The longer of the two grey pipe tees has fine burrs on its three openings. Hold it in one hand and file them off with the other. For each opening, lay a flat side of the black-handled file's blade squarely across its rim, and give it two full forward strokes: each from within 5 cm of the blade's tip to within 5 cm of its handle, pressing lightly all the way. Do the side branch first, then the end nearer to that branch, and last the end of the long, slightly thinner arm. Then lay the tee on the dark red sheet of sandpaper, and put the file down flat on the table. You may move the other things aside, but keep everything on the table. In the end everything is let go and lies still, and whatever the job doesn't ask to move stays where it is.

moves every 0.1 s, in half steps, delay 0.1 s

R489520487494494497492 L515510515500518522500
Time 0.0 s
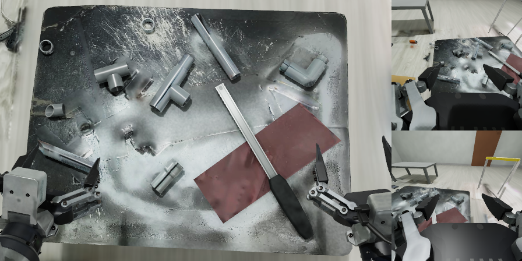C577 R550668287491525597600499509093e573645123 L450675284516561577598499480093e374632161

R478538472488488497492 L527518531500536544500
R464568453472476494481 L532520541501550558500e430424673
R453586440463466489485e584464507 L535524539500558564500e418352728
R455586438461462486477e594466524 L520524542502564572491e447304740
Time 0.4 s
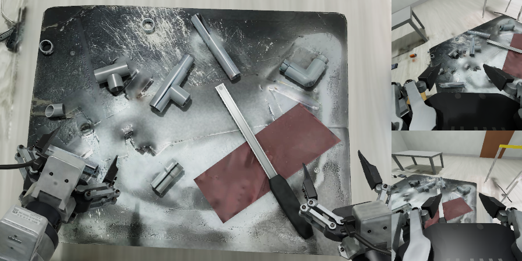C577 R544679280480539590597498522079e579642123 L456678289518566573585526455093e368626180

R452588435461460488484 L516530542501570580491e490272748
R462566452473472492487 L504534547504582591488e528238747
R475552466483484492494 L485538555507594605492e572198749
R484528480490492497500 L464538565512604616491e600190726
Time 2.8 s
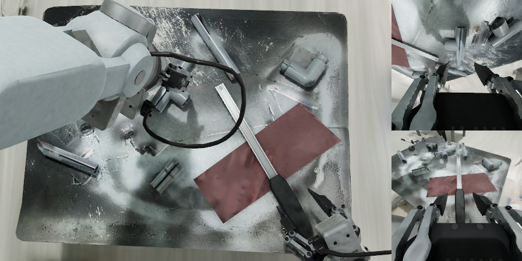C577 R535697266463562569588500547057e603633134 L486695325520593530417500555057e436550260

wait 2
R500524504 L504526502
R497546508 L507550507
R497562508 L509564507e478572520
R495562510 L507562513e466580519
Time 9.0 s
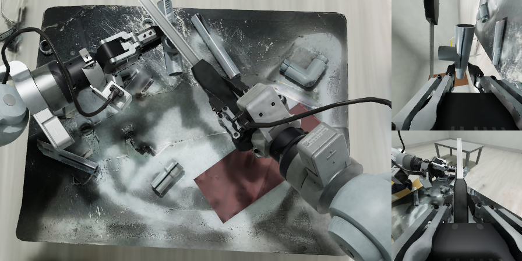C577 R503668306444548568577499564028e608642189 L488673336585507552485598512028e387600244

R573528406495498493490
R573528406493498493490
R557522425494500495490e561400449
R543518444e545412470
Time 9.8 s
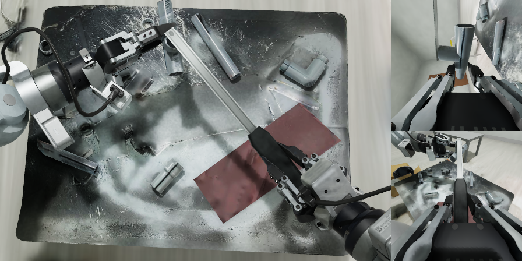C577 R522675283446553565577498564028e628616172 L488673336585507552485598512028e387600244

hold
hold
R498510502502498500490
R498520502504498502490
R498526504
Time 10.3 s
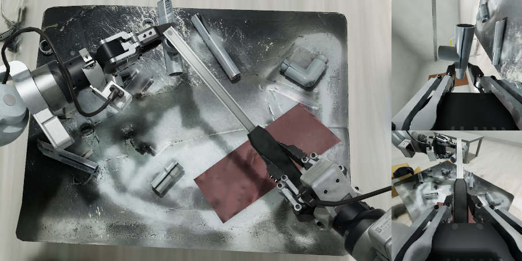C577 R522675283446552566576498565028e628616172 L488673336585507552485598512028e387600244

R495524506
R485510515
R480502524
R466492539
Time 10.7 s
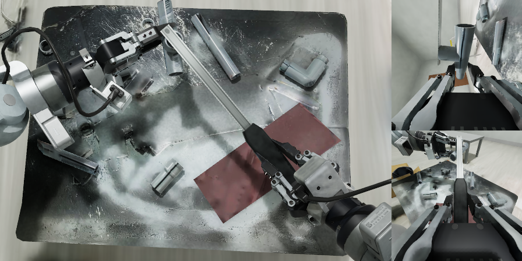C577 R520678286445552566576498565028e625622174 L488673336585507552485598512028e387600244

R457488550
R451484556
R451482558
R451482560e465534575
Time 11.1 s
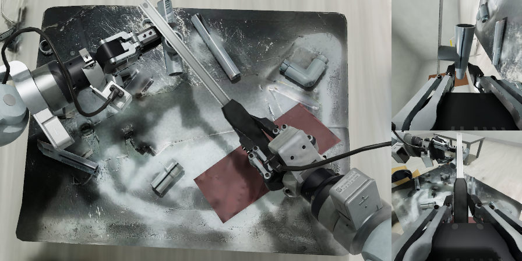C577 R510675297445552566576498565028e617634184 L488673336585507552485598512028e387600244

R451482560e469522580
R453484556
R453484552
R466488539e481500559
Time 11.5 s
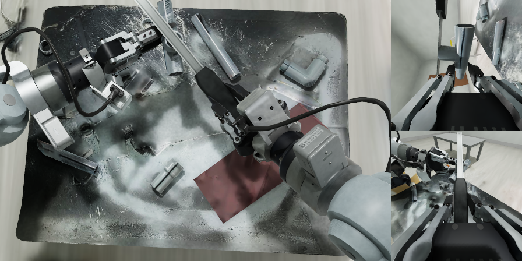C577 R501672307445552566576498565028e611639196 L488673336585507552485598512028e387600244

R477492530e496484550
R495488512
R505480494
R509476485e529462509
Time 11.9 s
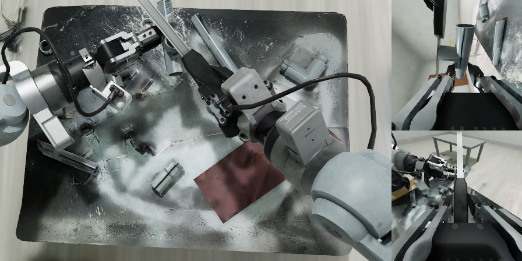C577 R498669311445552566576498565028e610636204 L488673336585507552485598512028e387600244

R513470485e535452511
R524466478498498498490 L500502502469492487490
R529462468 L500502502438482474490
R546472460498500498490 L502498498430480470490
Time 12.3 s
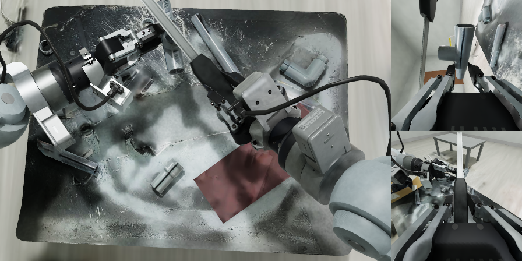C577 R501664307445553565576499565028e616629203 L487674337583510555491599494028e386600243

R555492447496500496490e560418461 L505496494432480470490
R557508443e562406455 L505496494432480472490
R561516443496498496490 L507496493430482470490
R553522444494498495490 L507494495430482470490e482500480
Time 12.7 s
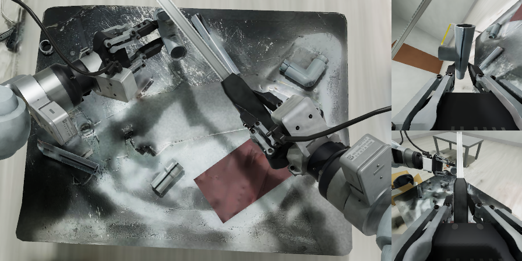C577 R514663296446555564576499565028e627614193 L487676336577525559521577440028e381597239

R546520454 L502498496430482470490e482504480
R529518468 L502496496430480470490
R520524478496500500490 L502500496432480472490
R507516489 L504494498463490483490
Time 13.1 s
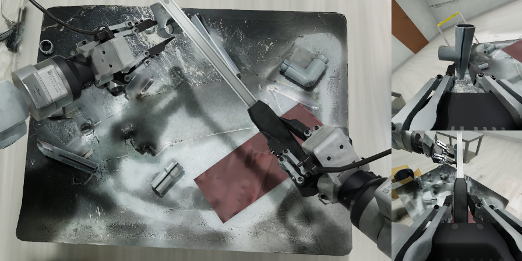C577 R521666290447557563576499565028e632604186 L488678334575537555543536417028e378597237

R502508496 L502496500492498495490
hold
hold
hold
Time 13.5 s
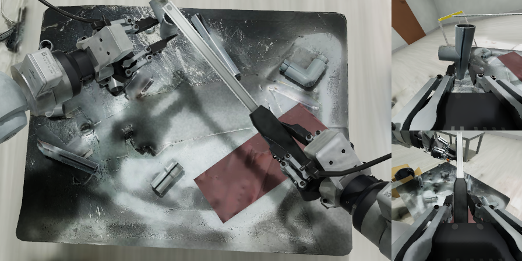C577 R522667289447557562576500565028e632604186 L488677333575538554547526416028e378596236

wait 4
R498506500500500498490
R498512500
R496516502
R495518506
R486508517
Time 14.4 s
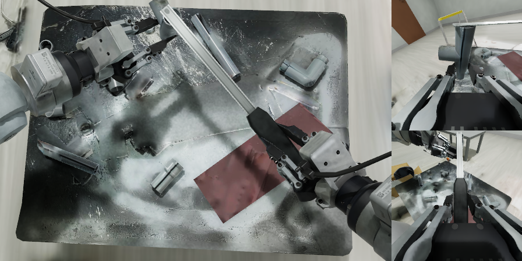C577 R521669289447557562576499565028e631606187 L488677333575539554547526416028e378596236

R482500526
R468490541
R459486553
R452480560
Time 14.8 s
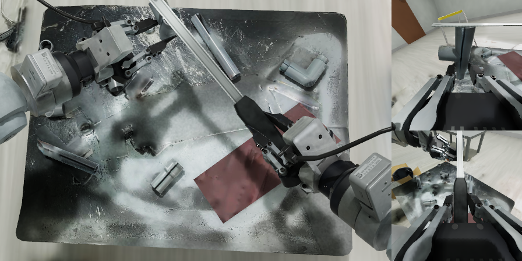C577 R515669295447558562576500565028e627613193 L488677333575539554547526416028e378597236

R454480562e465528575
R452480562e467514579
R454480560
R455482556
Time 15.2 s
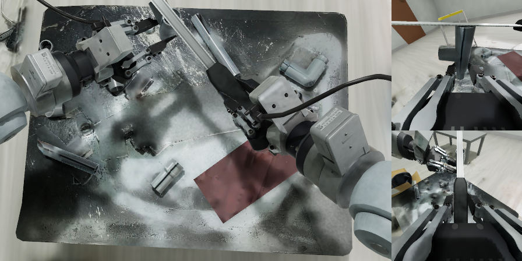C577 R505666306447558562576500565028e620620207 L488677333575539554547526416028e378597236

R459482555
R470486542e479482558
R479490530e490466549
R499486514
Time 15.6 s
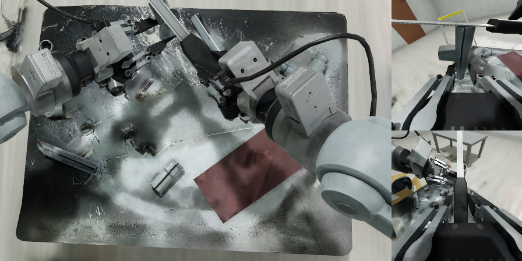C577 R497663315447558562576500565028e614622218 L488677333575539554547526416028e378597236

R508478499
R524484476498500498490e529458489
R538490461e542446476
R558506437499500494490
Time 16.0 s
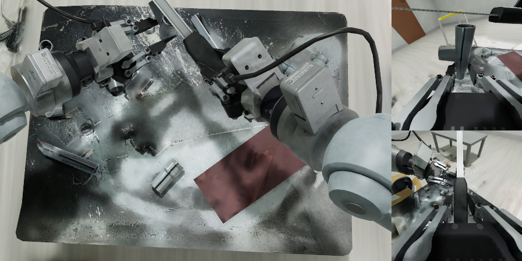C577 R500660313447558562576500565028e617615217 L488677333575539554547526416028e378597236

R570520416495498493490
R572526408494498495490
R576528408495500493490
R559524425494500495490
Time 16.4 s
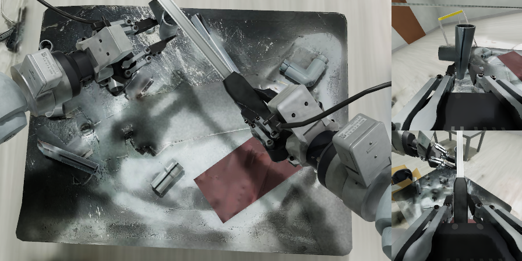C577 R514664298450562560576499565028e628605203 L488677333575539554547526416028e378597236

R543516444
R521508470
R507504489
hold
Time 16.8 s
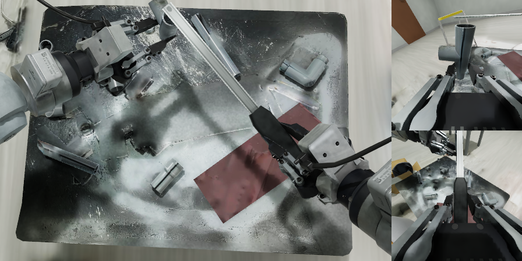C577 R522667288450564559576500565028e632598193 L488677333575539554547526416028e378597236

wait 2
R498506500500500498490
R498514500
R494520501
R495520508
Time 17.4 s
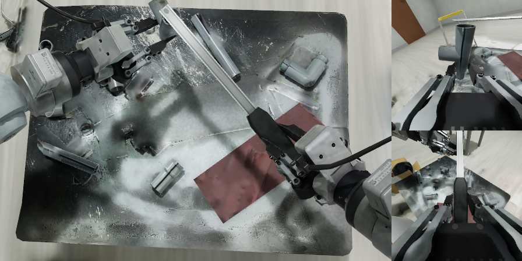C577 R521669288451564559576499565028e632599194 L488677333575539554547526416028e378597236

R486508519
R482502526
R468492541
R461486553
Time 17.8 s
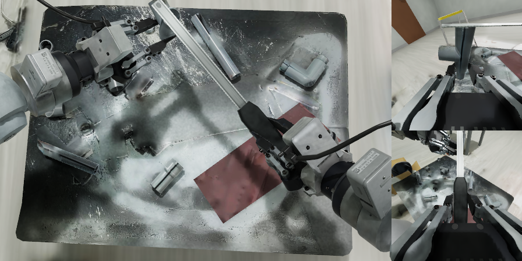C577 R517670292450564558576499565028e629603199 L488677333575539554547526416028e378597236

R454482560e470522572
R454482562e465512575
R454482562
R452484560
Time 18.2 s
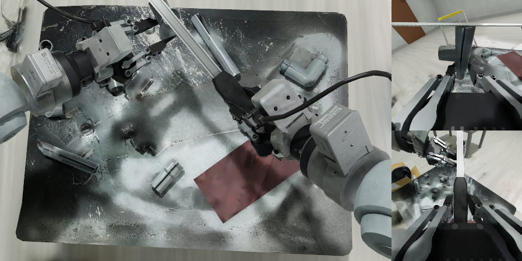C577 R508667303450564558576500565028e623608212 L488677333575539554547526416028e378597236

R457484558
R459484557e464486567
R470486544e473470556
R481490532
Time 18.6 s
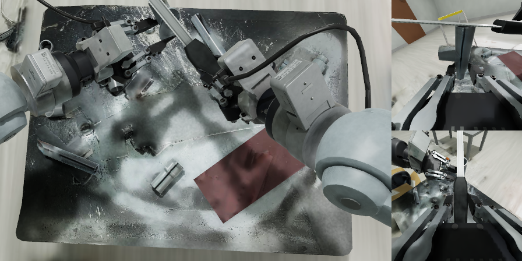C577 R497663315450564558576500565028e616609225 L488677333575539554547526416028e378597236

R497488512
R508480497
R517484493e516454499
R517490493500500502490e518450498
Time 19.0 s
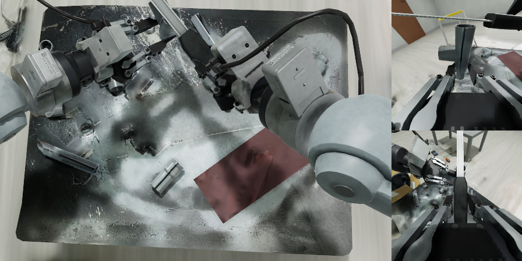C577 R497661315450564558576500565028e615606228 L488677333575539554547526416028e378596236

R525500490496498502490 L500500500530512521490
R527506486494496503490 L500500500563524542490
R535508485491498505490 L500500498570526546490
R540510481491498507490e529470466 L502502496568526546490
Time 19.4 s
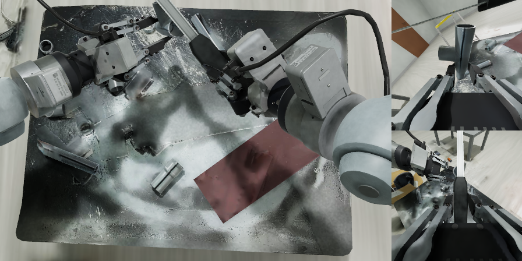C577 R502661312447565554574505567028e620598223 L487676335573536558525565428028e379594238

R544514478489496511490e530468460 L502502498568526546490
R548518476485496511490 L500502498570526546490e502504502
R552520479485496513490 L498504498570526546490e502506500
R550520476485496515490 L500502500568524544490
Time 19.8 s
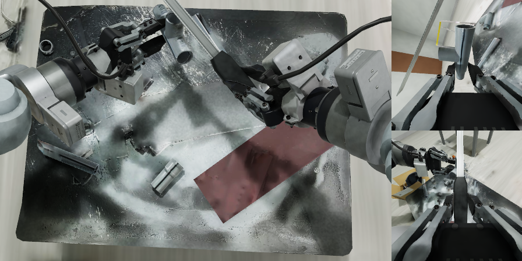C577 R509663307439565546571517569028e625594217 L487675336573531560489593465028e380593239

R554524475483496513490 L500502500568526544490
R552524477483496513490 L500502502570526546490
R552522479483496513490 L494504503570524546490
R552524477485496513490 L498502500570526546490
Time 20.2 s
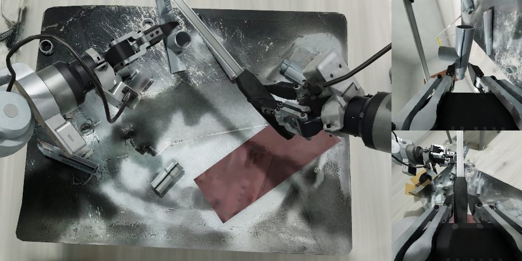C577 R517666300430562535565533569028e628593209 L487673337576525561455587521028e382591241

R546526480487498511490 L498502502570526546490
R540528479487498507490 L498502502570526546490e513492511
R526528482491498505490 L496504502570526548490e509494509
R515528489493500505490 L494504503570524546490
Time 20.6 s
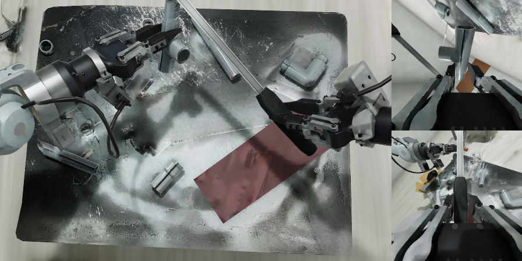C577 R525671295425560528559544568028e630592205 L489671336580520557441542568028e385588245

R503526490494500503490 L496502504570524546490
R496522496496500504490 L496504502570526546490
R494510497 L496502502538514525490e500504500
R500506500e499492508 L496504504507502507490e483516486
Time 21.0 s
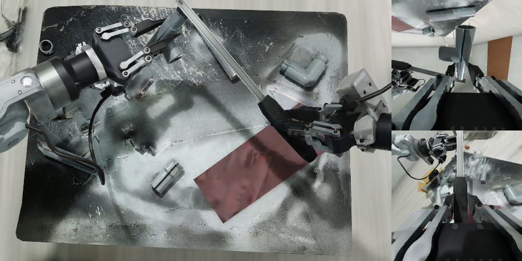C577 R525675293423558525558547566028e630593205 L490670335583519552450485586028e390585249

Re499490506 L496500502
hold
hold
hold
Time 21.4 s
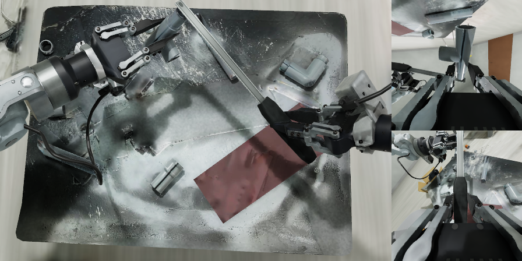C577 R525676293423558525558548566028e629593206 L490670335583520552451483585028e388586247

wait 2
R500506500498498498490
R498512498496498498490
R492514499
R488516501
R481508510
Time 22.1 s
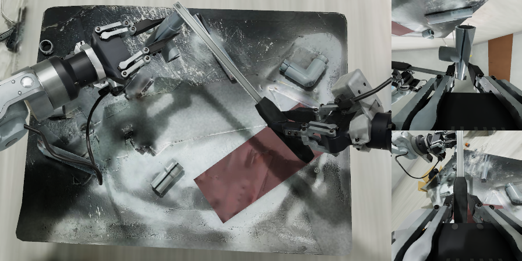C577 R524677294423559524558548566028e628593208 L490670335583520552451483585028e388586247

R476500520
R465492535
R458484548
R451480556
